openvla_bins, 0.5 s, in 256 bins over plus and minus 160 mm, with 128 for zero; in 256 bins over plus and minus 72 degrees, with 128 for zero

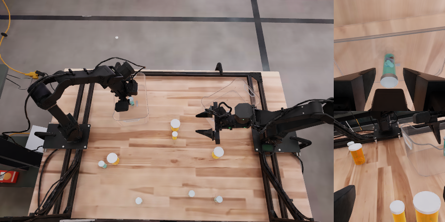R 132 53 908, -97 7 25, 8 -83 55, 69. L -191 -57 1092, 26 40 88, 0 -91 41, 43. Camera 1034, 0 -40 -92

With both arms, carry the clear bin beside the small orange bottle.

26 116 142 145 148 110 165 121 88 92 125 125 125 140
